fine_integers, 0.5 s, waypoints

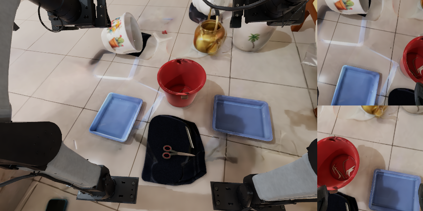R 393 -203 480, 63 0 -78, 0 -100 0, 98. L 400 236 495, 65 0 -76, 0 -100 0, 98. Camera -3 0 712, 51 11 -85, 6 -99 -9
39296,-20262,48016,-29599,0,-10461,9753,40048,23573,49523,-29452,-47,-10895,9802

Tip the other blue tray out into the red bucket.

done
